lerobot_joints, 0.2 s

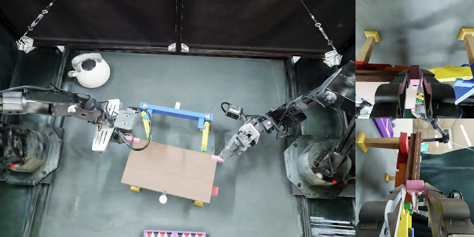R joints -42 19 62 -78 -89 98, -6 -145 129, -59 81 -1, -1 1 100, 26. L joints 16 -15 45 -27 35 42, 37 134 128, -13 -51 -85, 99 -15 -6, 14. Camera -184 -12 924, 35 0 -94, 4 -100 1
{"right_j1.pos": -42.3, "right_j2.pos": 19.3, "right_j3.pos": 62.4, "right_j4.pos": -77.8, "right_j5.pos": -88.5, "right_j6.pos": 98.0, "right_grip.pos": 40, "left_j1.pos": 15.8, "left_j2.pos": -14.8, "left_j3.pos": 44.6, "left_j4.pos": -27.3, "left_j5.pos": 35.2, "left_j6.pos": 41.7, "left_grip.pos": 21}

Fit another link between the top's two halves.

{"right_j1.pos": -41.7, "right_j2.pos": 21.6, "right_j3.pos": 61.5, "right_j4.pos": -76.4, "right_j5.pos": -90.7, "right_j6.pos": 98.0, "right_grip.pos": 0, "left_j1.pos": 14.1, "left_j2.pos": -14.7, "left_j3.pos": 44.4, "left_j4.pos": -24.9, "left_j5.pos": 33.9, "left_j6.pos": 39.6, "left_grip.pos": 0}
